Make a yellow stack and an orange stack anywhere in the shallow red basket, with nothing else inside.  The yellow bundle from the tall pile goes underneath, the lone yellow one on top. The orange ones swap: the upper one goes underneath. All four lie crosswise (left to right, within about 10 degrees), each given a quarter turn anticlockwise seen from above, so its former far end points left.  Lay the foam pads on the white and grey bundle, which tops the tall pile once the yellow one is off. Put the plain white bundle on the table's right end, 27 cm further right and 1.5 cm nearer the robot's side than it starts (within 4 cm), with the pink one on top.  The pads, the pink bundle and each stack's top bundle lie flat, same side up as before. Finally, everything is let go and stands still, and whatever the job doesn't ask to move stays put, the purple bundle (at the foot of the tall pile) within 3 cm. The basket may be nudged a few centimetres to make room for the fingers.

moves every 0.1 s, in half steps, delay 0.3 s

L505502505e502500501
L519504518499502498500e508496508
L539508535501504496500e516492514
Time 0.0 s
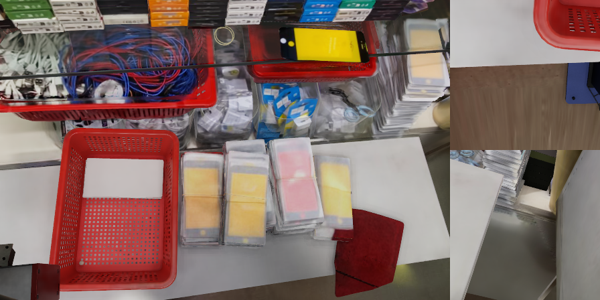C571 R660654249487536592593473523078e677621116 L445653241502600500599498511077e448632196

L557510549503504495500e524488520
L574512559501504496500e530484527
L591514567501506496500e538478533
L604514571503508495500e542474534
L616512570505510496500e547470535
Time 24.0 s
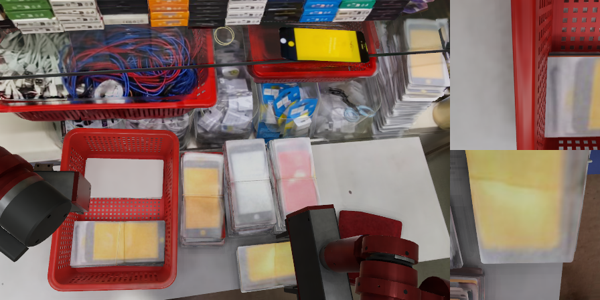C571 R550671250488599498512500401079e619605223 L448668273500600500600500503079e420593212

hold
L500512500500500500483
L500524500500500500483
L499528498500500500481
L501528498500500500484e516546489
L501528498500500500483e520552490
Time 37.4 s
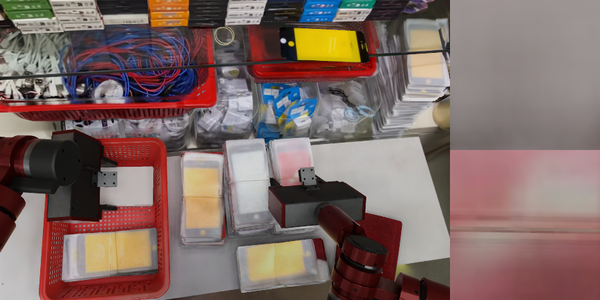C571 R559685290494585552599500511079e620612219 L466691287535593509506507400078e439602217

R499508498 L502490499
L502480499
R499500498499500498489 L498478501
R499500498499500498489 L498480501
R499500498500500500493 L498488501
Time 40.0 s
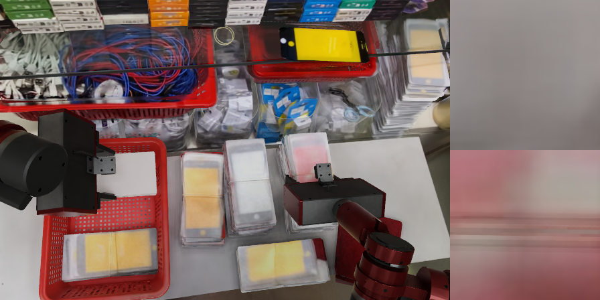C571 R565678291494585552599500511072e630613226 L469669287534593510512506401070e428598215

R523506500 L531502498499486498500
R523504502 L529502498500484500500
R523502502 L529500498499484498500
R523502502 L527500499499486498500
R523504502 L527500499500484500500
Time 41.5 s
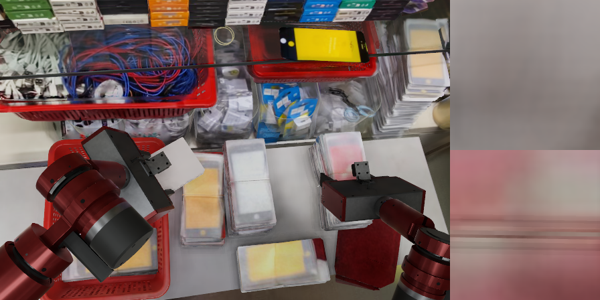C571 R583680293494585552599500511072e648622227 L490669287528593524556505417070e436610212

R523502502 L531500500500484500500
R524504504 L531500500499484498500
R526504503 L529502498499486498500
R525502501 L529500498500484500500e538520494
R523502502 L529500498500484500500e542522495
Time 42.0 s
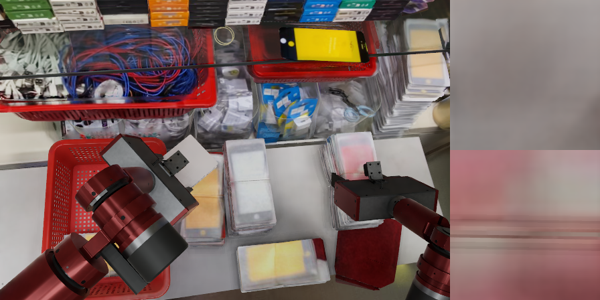C571 R590680293494585552599500511072e655624227 L498669287523593528570504429070e444614212

R523502502 L534500497499484496500
R523502502 L531502498499484498500
R524502504 L531502498500484500500
R524502504500498500490 L531500498498484499500
R523504502 L529500500499486498500
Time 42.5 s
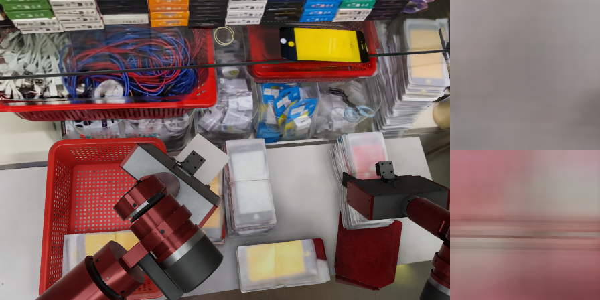C571 R596681294494585552599500511072e660625226 L504669287520593531580503440070e451618212

R525504501 L529500500500484500500e544512494
R525502501 L529504498498484499500e548512493
R524502504 L534504497499484496500
R524502504 L531502498500484500500
R523502502 L531502498500486500500
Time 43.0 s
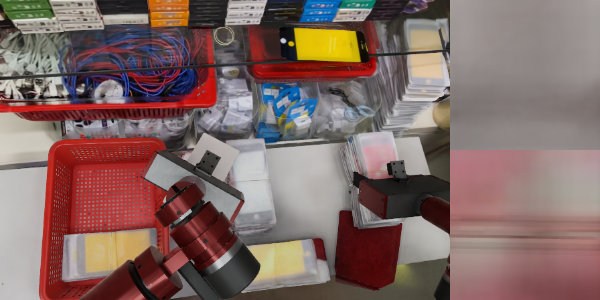C571 R603681294494585552599500511072e666626225 L512669287514593534589503455070e462619212

R523502502 L529502498499484498500
R525502501 L529504498499484498500
R525504501 L531504498500486500500
R523504502 L529504498498484501500e546496494
R523502502 L529502498499484498500e546496494
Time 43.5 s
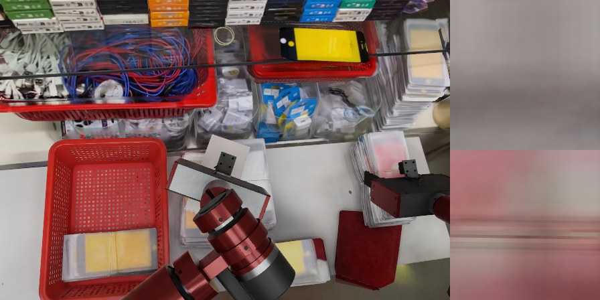C571 R609682295494585552599500511072e671626224 L519670287510593535595502470070e471619211

R523502502 L534502497499484496500
R523502502 L529504498498484499500
R524502504 L529502498500484500500
R526502503 L529502500500484500500
R525502501 L531502500499486498500
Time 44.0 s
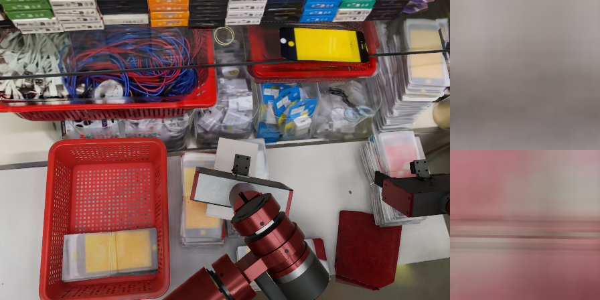C571 R615682296494585552599500511072e677626223 L526672287504593535599501486070e481617210

R523504502 L529500498499486498500
R523504502 L527502499500484500500
R523504502 L529502500500484500500
R519508501 L529506498500486500500
R517512502 L525508499500488500500
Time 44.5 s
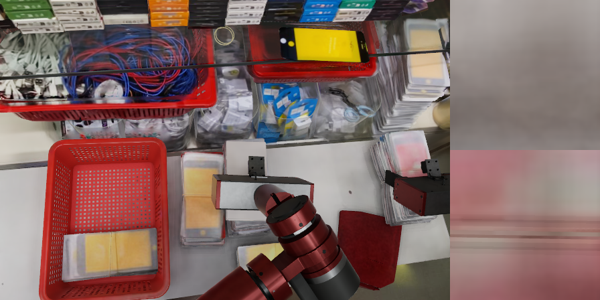C571 R622683297494585552599500511072e682626222 L533673287499593536600500502070e490612211

R511514501 L514510498500494500500
R504514499 L504510499
R499508498 L500508500e494494508
Le494492508
R500488500500498500514 L497488503500500500509
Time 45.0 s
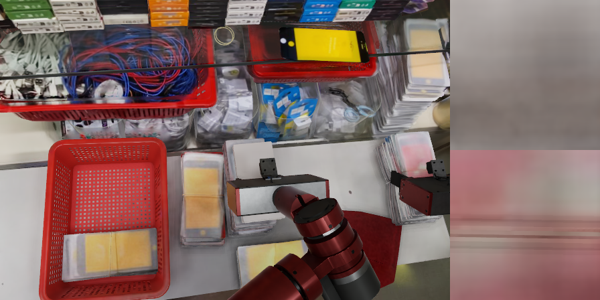C571 R626685297494585552599500511072e685626220 L539675287496593535599500512070e497605211

R500476500500498500507 L500482500500500500509
R501478502500500500460 L501486502
R499486502500500500460 L500492500
R498480501500500500507 L500492500
R500474500500500500507 L500494500
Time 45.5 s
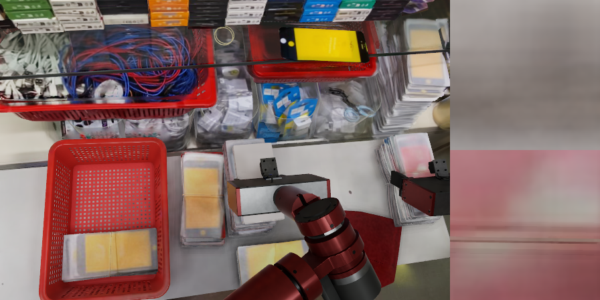C571 R626683297494585552599500512077e685626221 L539673287496594535599500512078e496605212

R501484502 L500496500
R500490500500500500460 L500496500
R500488500500500500460 L500494500
R498482501500498500508 L500492500
R498480501500498500508 L500492500
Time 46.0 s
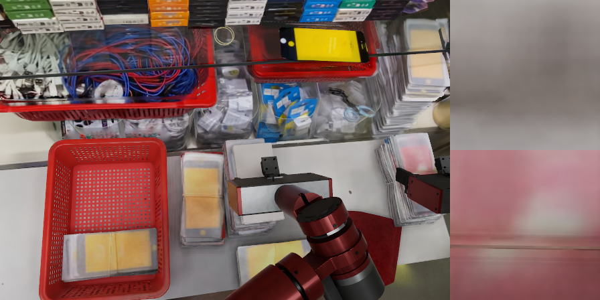C571 R626678297494585552599500512075e685625222 L539672287496593535599500512078e496605212

R501482502 L501494502
R500480500 L501490502
R500476500 L500486500
R498472501 L500480500
R498472501 L500474500
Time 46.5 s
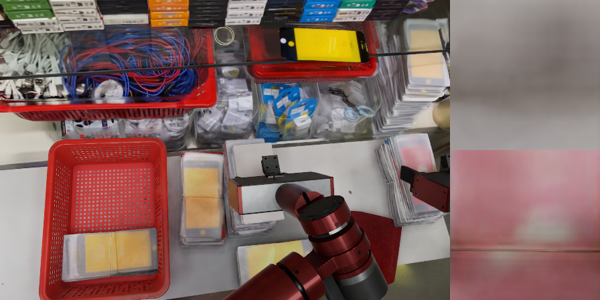C571 R626674297494585552599500512079e686623223 L539670287496593535599500512078e496604212

R499472502 L501472502
R501472502 L501472502
R500484500 L500484500
hold
hold
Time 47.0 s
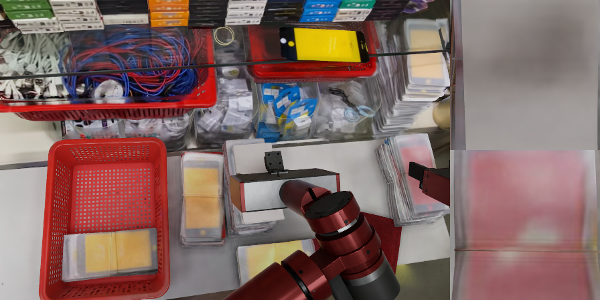C571 R626667297494585552599500512079e686621225 L539664287496593535599500512078e495603213

hold
L502502499498502501500e501498502
L503502497498508501500e498500501
L506502492498516501500e494508500
L509510487496522501500e491512498
L512510484494528502500e489512499
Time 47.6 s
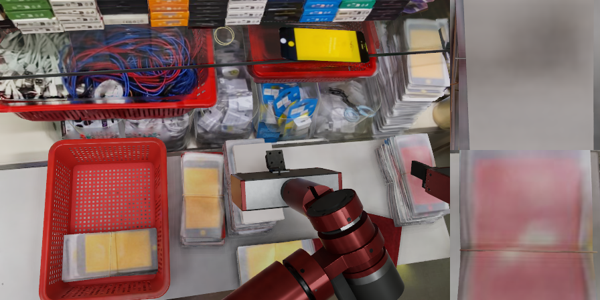C571 R626665297493585552599500512079e686621226 L539663287496594535599500510078e495603213

L513510480494534502500e487514499
L514512475494538502500e483520498
L517514471494544502500e482520496
L518514468496548499500e480522495
L517514464496550499500e478524496
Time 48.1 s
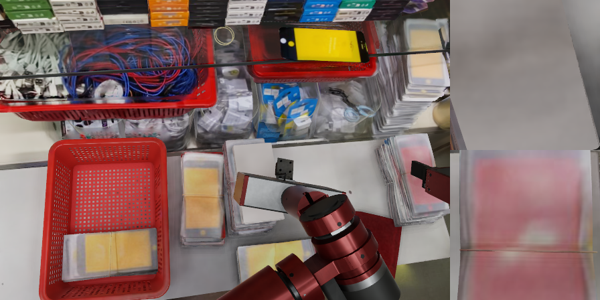C571 R626665297493585552599500512079e686621226 L542664283503595531599501486078e493606213

L518514460498552501500e480522495
L519512457498552499500e479522493
L519512455498554499500e481522493
L518510454501552498500e479522493
L516508452501550496500e477522492
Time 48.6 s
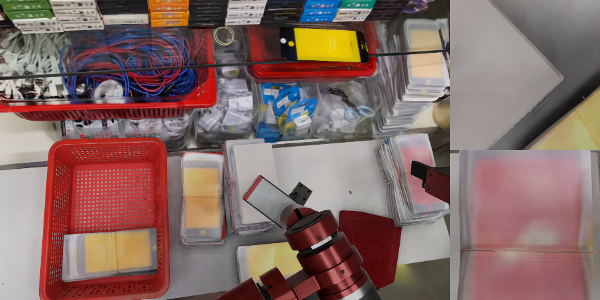C571 R626665297493585552599500512079e686621226 L548668272517596522578500437078e487612212

L512508453501548496500e481520493
L513506455501544496500e483518492
L511506458501540496500e486514494
L509504464503534495500e486514494
L507502471503526495500e488512495
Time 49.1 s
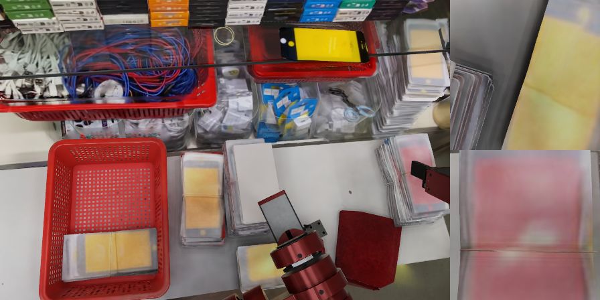C571 R626665297493585552599500512079e686621226 L553670259529595511538499407078e482618210

L504502478501518498500e493508496
L501502487500512500500e498504499
L501500496e498500501
hold
hold
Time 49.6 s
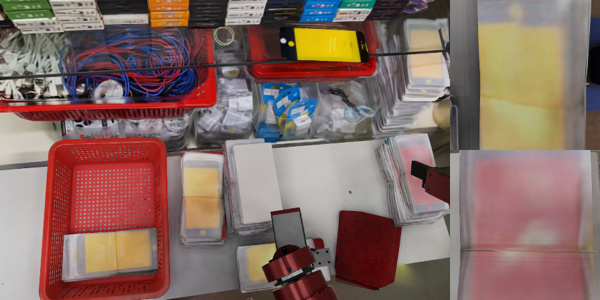C571 R626665297493585552599500512079e686621226 L555671251534594504512500401078e479621208

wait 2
L500512500
L500524500
L498528499e515524473
L498528499e522528467
L506528492
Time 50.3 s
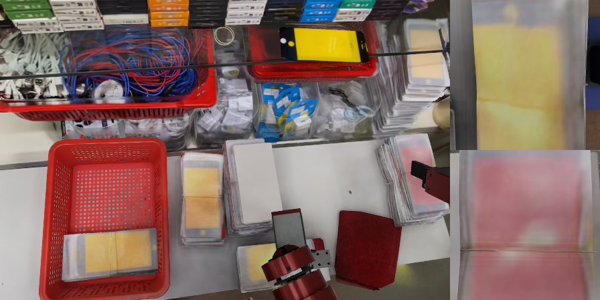C571 R626665297493585552599500512079e686621226 L555671251534594503511500401078e479621208

L503528495
L499526498
L498528501e515516477
L498528501e518516474
L505526495
